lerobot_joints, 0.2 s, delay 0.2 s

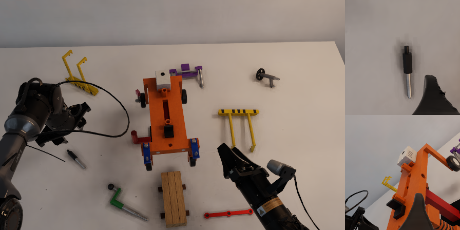R joints 40 83 -17 16 -62 47, 317 -111 181, 91 42 -6, 21 -57 -79, 50. L joints -7 107 -86 3 61 -45, 418 276 105, 19 3 -98, 64 -76 10, 39. Camera 15 26 813, 54 -2 -84, -3 -100 0
{"right_j1.pos": 40.3, "right_j2.pos": 82.8, "right_j3.pos": -16.5, "right_j4.pos": 15.9, "right_j5.pos": -62.4, "right_j6.pos": 46.6, "right_grip.pos": 51, "left_j1.pos": -7.1, "left_j2.pos": 106.9, "left_j3.pos": -86.3, "left_j4.pos": 2.8, "left_j5.pos": 61.0, "left_j6.pos": -45.4, "left_grip.pos": 39}

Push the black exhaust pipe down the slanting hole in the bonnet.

{"right_j1.pos": 40.3, "right_j2.pos": 82.8, "right_j3.pos": -16.5, "right_j4.pos": 15.9, "right_j5.pos": -62.4, "right_j6.pos": 46.6, "right_grip.pos": 51, "left_j1.pos": -3.1, "left_j2.pos": 110.5, "left_j3.pos": -86.3, "left_j4.pos": -0.8, "left_j5.pos": 61.9, "left_j6.pos": -42.8, "left_grip.pos": 38}
